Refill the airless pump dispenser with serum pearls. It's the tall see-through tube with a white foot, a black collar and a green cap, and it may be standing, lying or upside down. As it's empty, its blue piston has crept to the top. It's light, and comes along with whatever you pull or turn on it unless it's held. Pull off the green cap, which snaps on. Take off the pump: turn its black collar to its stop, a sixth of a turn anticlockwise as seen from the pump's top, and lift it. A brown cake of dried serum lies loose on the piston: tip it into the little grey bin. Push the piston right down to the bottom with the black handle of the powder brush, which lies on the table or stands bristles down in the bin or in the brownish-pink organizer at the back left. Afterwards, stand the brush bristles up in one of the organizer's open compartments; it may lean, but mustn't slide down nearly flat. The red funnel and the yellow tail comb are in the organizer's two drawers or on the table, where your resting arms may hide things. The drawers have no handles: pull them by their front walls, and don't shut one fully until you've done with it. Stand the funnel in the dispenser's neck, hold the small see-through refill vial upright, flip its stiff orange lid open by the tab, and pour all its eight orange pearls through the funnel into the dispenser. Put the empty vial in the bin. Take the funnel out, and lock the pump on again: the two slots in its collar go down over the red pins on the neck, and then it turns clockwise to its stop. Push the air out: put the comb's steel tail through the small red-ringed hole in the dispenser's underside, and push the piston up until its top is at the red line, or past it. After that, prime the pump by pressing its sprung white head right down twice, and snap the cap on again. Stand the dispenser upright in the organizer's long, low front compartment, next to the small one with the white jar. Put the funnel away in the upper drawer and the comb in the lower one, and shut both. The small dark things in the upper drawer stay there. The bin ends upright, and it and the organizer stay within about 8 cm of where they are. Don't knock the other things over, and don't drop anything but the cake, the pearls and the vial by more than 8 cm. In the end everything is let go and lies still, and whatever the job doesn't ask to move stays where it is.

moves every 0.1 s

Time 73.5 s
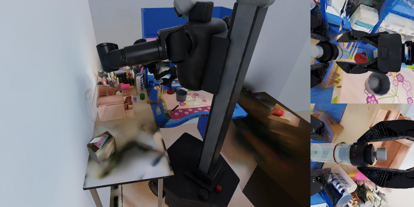C536 R504660548418558503471454584052e639617519 L502645540527580554529546416042e446571433

R495491493504507488500e477515503
R495494493502503494460
R496496494500500500460
R500500500500500500460
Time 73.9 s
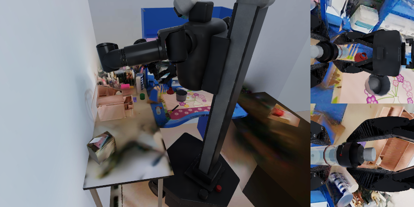C536 R502658546423563508471454584038e634620520 L502645540527580554529546416042e446571433

R501501501500500500463
R501501501500500499463
R501501501501500499463
hold
